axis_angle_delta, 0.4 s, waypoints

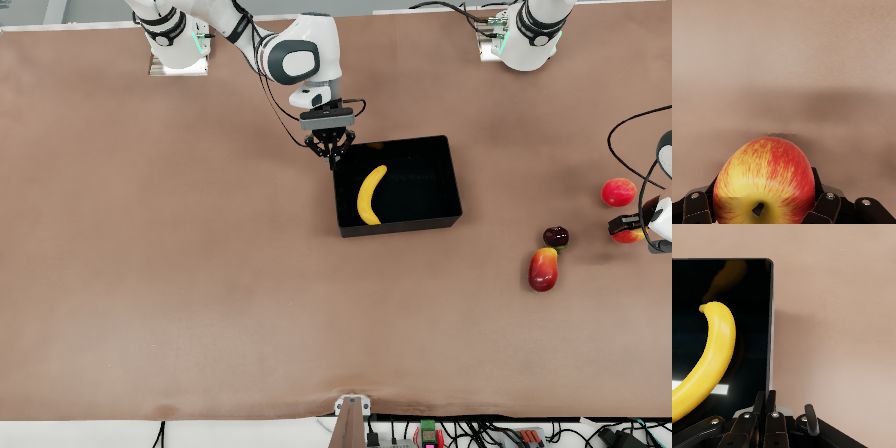R 417 -21 91, 60 8 -80, 15 -99 0, 6. L 551 723 31, -2 0 -100, 13 -99 0, 67. Camera 889 57 1028, -31 -6 -95, -5 100 -5

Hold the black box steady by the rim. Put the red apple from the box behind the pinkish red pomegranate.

right position: 0.0 0.0 0.0; gripper: 0.0
left position: 0.4 0.2 -0.3; rotation: 0.19 -0.97 -0.13 1.3; gripper: 3.3
